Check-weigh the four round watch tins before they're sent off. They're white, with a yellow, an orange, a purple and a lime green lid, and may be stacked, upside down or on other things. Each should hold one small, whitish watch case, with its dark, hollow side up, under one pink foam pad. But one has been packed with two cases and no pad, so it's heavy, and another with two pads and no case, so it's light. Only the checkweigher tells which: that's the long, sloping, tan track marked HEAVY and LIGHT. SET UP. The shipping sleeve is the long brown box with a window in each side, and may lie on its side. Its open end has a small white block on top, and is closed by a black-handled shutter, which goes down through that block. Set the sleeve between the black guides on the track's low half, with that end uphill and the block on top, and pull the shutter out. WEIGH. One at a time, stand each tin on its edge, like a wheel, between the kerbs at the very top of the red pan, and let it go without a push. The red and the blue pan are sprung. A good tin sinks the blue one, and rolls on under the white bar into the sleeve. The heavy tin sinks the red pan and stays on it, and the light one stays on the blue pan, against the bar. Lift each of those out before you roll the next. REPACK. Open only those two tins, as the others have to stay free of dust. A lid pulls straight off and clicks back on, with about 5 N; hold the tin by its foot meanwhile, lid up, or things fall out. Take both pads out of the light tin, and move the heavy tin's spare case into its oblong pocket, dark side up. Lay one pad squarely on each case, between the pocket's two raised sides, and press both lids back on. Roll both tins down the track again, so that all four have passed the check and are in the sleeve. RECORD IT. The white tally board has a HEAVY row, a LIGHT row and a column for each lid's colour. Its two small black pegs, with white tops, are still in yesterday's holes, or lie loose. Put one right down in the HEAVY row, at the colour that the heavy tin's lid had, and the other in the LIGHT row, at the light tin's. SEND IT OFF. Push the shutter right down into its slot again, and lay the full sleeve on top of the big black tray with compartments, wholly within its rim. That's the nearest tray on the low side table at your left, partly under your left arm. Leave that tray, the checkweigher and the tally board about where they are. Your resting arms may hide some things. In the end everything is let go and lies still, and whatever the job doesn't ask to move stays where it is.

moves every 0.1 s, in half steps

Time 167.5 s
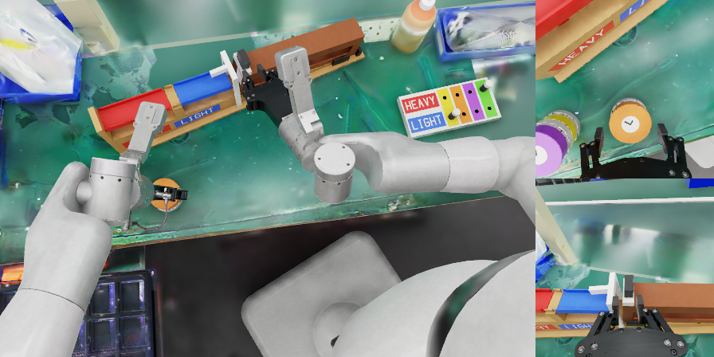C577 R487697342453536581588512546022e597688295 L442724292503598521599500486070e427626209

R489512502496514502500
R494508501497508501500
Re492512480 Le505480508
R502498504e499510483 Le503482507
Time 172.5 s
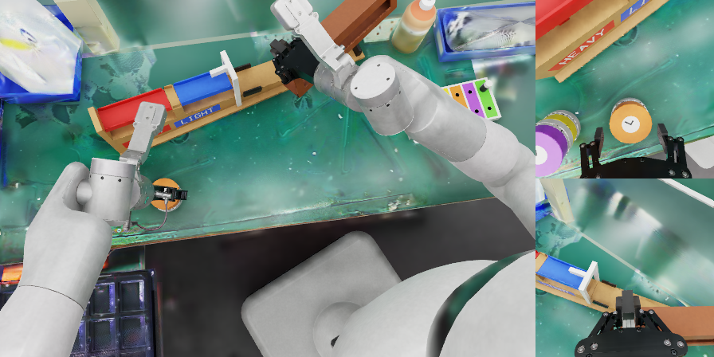C577 R500687347450562560568485572014e598687295 L442724292503598521599500486070e428624210

R546522503501478469490
R542522501501478469490e572410573
R542522501501478469490e566400567
R543520504503478471490
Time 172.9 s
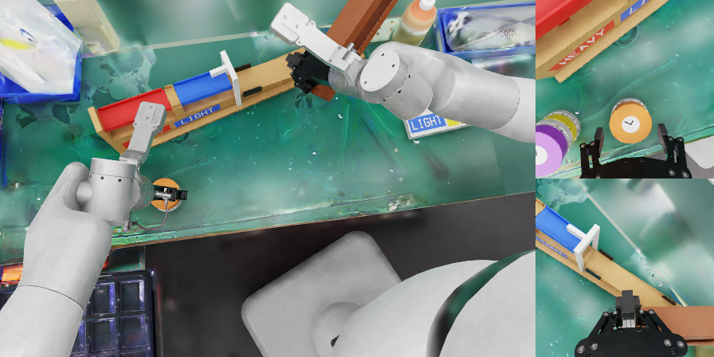C577 R507693344454574550549474583014e611670308 L442724292503598521599500486070e428624210

R542520506503478471490
R539524502500476471490e538388544
R540520505500476471490e527384539
R539516509503478471490
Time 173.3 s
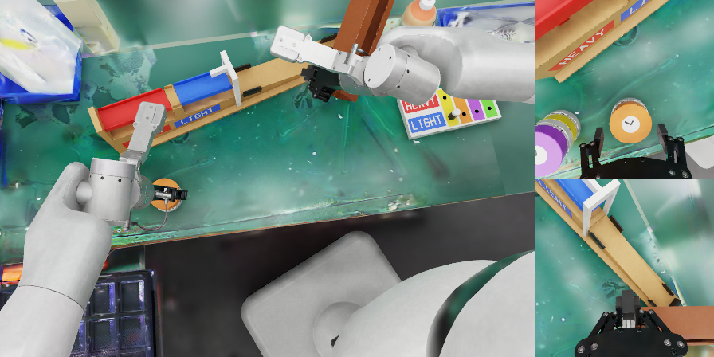C577 R514701342463584540527469591014e617650316 L442724292503598521599500486070e428624210

R537516505503478471490
R535518501501476472490
R534516506501476472490
R534518503500478471490
